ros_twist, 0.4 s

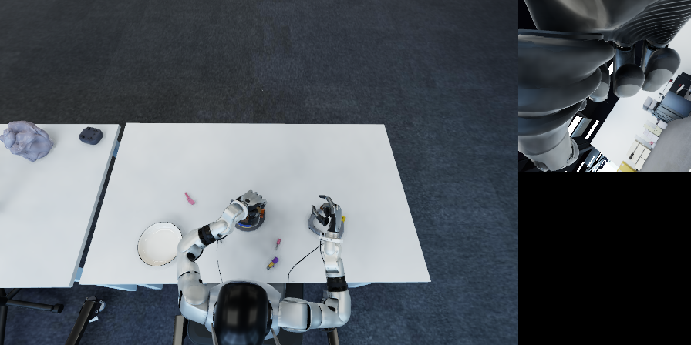R 352 -217 273, 50 84 19, 66 -52 54, 35, tips -39 71 131, -37 119 130, -32 75 77, -47 78 73, -57 81 60. L 339 -18 181, -17 -36 -92, 85 -52 5, 18, tips 14 81 130, 12 112 129, 14 81 76, 29 84 75, 42 84 66. Camera -6 -28 1121, 48 2 -88, 8 -100 2

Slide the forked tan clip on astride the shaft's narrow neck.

right_twist: {linear: {x: 0.000, y: 0.000, z: 0.000}, angular: {x: 0.00, y: 0.00, z: 0.00}}
right_gripper: {position: 0.039}
right_thumb: {thumb_x: 0.000, thumb_y: 0.000, thumb_z: 0.000}
right_index: {index_x: 0.000, index_y: 0.000, index_z: 0.000}
right_middle: {middle_x: 0.000, middle_y: 0.000, middle_z: 0.000}
right_ring: {ring_x: 0.000, ring_y: 0.000, ring_z: 0.000}
right_little: {little_x: 0.000, little_y: 0.000, little_z: 0.000}
left_twist: {linear: {x: 0.045, y: -0.029, z: -0.052}, angular: {x: -0.14, y: 0.40, z: 0.46}}
left_gripper: {position: 0.000}
left_thumb: {thumb_x: 0.000, thumb_y: 0.000, thumb_z: 0.000}
left_index: {index_x: 0.000, index_y: 0.000, index_z: 0.000}
left_middle: {middle_x: 0.000, middle_y: 0.000, middle_z: 0.000}
left_ring: {ring_x: 0.000, ring_y: 0.000, ring_z: 0.000}
left_little: {little_x: 0.000, little_y: 0.000, little_z: 0.000}
